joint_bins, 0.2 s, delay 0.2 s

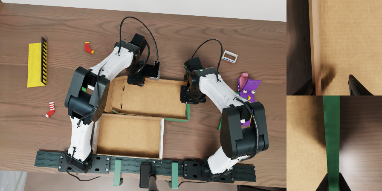R joints 16 104 63 -51 -1 16, 289 -167 37, -4 1 -100, -2 -100 -1, 8. L joints -24 125 91 -55 17 68, 364 45 45, -8 -28 -96, -100 3 8, 36. Camera 10 23 925, 31 1 -95, 6 -100 1

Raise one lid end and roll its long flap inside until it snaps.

131 143 143 126 129 130 0 134 108 102 134 130 133 102
